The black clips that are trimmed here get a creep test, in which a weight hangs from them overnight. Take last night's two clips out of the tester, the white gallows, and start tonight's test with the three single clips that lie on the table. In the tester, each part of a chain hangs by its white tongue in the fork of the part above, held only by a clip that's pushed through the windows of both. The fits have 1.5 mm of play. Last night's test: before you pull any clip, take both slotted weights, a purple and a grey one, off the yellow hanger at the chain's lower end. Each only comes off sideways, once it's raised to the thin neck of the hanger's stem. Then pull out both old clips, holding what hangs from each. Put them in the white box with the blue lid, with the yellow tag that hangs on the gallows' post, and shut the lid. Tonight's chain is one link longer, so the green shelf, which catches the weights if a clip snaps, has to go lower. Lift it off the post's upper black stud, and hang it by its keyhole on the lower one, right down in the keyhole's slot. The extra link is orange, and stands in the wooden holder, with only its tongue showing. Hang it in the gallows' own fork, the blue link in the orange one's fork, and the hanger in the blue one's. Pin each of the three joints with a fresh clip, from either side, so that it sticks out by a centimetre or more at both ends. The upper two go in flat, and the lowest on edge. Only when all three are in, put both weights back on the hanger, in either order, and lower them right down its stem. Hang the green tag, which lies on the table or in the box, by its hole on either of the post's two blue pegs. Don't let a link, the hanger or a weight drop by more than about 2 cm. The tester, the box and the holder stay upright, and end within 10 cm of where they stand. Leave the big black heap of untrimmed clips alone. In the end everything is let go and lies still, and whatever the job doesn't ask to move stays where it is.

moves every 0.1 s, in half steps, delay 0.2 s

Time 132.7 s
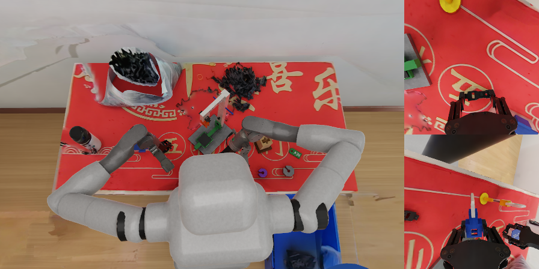C571 R514781314445576466423438486032e617696310 L460792332518598506417518447051e393712270

R490478535466550525490 L526496536541538527490
R491478533464548524490 L526500532539536526490
R491478533464550524490 L522506520532532522490
R489480532465550527490e520526461 L517512505525528519490
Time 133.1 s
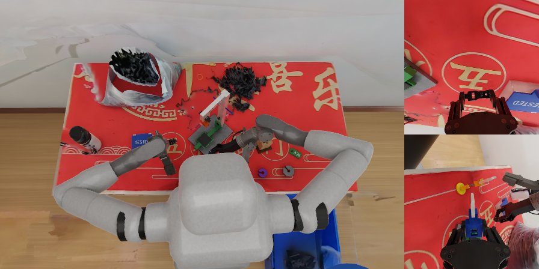C571 R511775321421555474439426530032e622699303 L462791342500594535403509476051e395714275

R490480530464548526490e516528459 L510520496513518512490
R490480530464550526490 L508526490503510503490
R489480532465550527490 L501524496
R489478528464548526490 L501522498
